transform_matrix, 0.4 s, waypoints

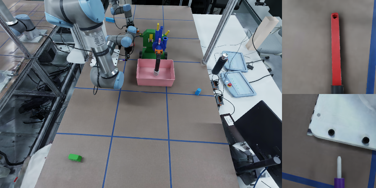R 216 -54 47, -23 -5 -97, -21 98 0, 13. L 245 354 21, 18 -20 -96, -98 -15 -15, 44. Camera 420 -1132 1012, -3 57 -82, 100 5 0
right matrix: -0.950 -0.212 -0.230 0.216 -0.205 0.977 -0.053 -0.054 0.236 -0.003 -0.972 0.047; gripper: 0.013
left matrix: 0.119 -0.976 0.181 0.245 -0.969 -0.154 -0.196 0.354 0.219 -0.152 -0.964 0.021; gripper: 0.044

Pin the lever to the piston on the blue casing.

right matrix: -0.950 -0.212 -0.230 0.216 -0.205 0.977 -0.053 -0.054 0.236 -0.003 -0.972 0.048; gripper: 0.000
left matrix: 0.124 -0.975 0.186 0.246 -0.966 -0.161 -0.200 0.352 0.225 -0.155 -0.962 0.018; gripper: 0.045
